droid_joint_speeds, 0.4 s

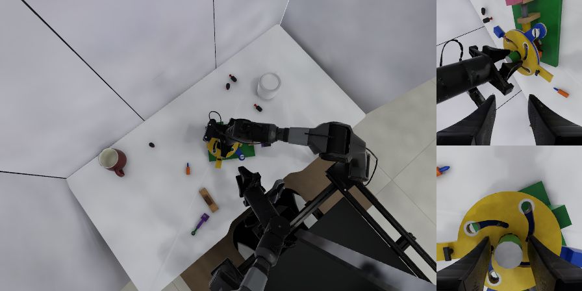R joints 41 124 -99 -3 53 5, 388 1 112, 23 16 -96, 58 -82 0, 41. L joints -77 87 -45 78 54 -2, 241 39 213, 84 -17 -52, -39 49 -78, 36. Camera 240 140 1022, 15 -12 -98, -63 -78 0

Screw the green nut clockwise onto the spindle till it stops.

[0.00, -0.08, -0.04, 0.00, 0.12, 0.00, 0.59, 0.00, 0.00, 0.00, 0.00, 0.00, 0.00, 0.64]
